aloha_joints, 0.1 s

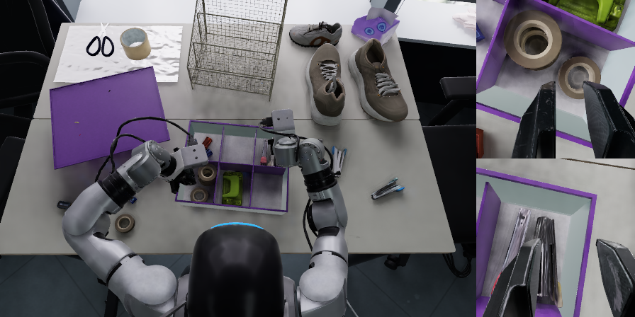R joints -69 -27 17 20 92 74 -70, 398 -119 89, 60 -7 -79, 6 -99 13, 36. L joints -77 68 -58 -8 -42 56 -56, 287 115 88, 6 -43 -90, -96 -28 7, 16. Camera -2 7 851, 41 -1 -91, 1 -100 1
[-1.347, 1.181, -1.011, -0.134, -0.730, 0.986, -0.977, 0.20, -1.204, -0.474, 0.289, 0.341, 1.614, 1.294, -1.223, 0.45]

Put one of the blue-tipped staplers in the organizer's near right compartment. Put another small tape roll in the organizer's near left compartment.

[-1.322, 1.317, -1.022, -0.095, -0.692, 0.797, -1.150, 0.37, -1.120, -0.577, 0.231, 0.217, 1.639, 1.319, -1.177, 0.56]
